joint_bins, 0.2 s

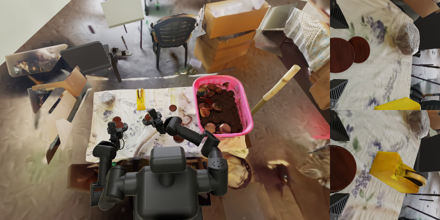R joints -45 -16 62 -89 -67 39 -37, 551 107 39, 64 40 -66, 52 -85 -1, 96. L joints 10 26 13 -129 48 61 30, 484 346 53, 75 15 -64, 17 -99 -4, 92. Camera -116 12 1350, 48 -2 -88, -5 -100 0

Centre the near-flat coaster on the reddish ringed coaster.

127 118 119 118 116 135 121 228 124 129 118 142 118 116 123 220
